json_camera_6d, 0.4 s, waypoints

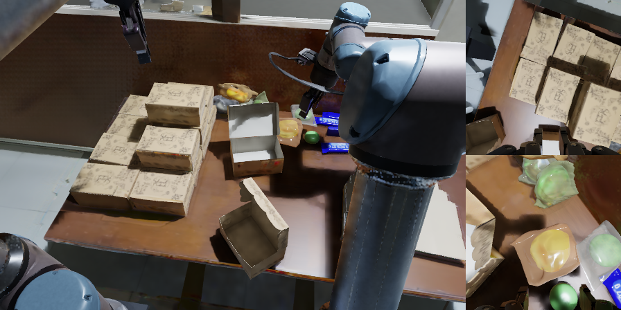R 232 -138 976, -16 62 77, 64 -53 56, 57. L -181 -206 647, 8 66 75, -19 -73 66, 20. Camera 764, -1 -67 -74
{"right": {"position": [0.232, -0.138, 0.976], "rotation": [-0.752, -0.581, 0.311, 0.640, -0.531, 0.556], "gripper": 0.057}, "left": {"position": [-0.181, -0.206, 0.647], "rotation": [-0.979, 0.192, -0.065, -0.186, -0.728, 0.660], "gripper": 0.020}}

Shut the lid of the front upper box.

{"right": {"position": [0.176, -0.197, 0.925], "rotation": [-0.308, -0.727, 0.614, 0.951, -0.215, 0.223], "gripper": 0.057}, "left": {"position": [-0.181, -0.206, 0.647], "rotation": [-0.979, 0.192, -0.066, -0.187, -0.728, 0.659], "gripper": 0.020}}
